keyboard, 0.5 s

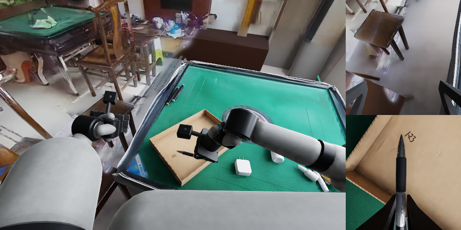R 81 529 318, -33 94 11, 29 0 96, 13. L -245 501 465, -13 66 74, 98 20 -1, 89. Base. Camera 605, -1 72 70, 100 1 0

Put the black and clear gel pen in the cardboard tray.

R> a65 f4 w28 e11 x13
